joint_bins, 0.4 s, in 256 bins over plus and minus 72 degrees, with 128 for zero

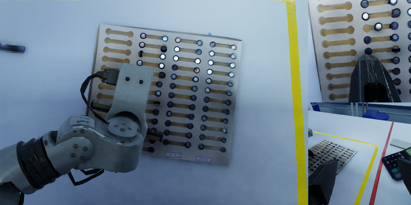R joints 15 -16 -71 -40 22 48 81, 169 -276 196, 88 39 -26, 39 -92 -3, 80. L joints -47 33 -55 -13 -110 37 82, 257 27 20, 43 -8 -90, -21 -98 -1, 0. Camera 167 5 849, 11 -1 -99, 0 -100 1

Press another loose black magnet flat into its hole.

128 128 128 128 128 128 128 255 126 122 133 129 124 132 136 0
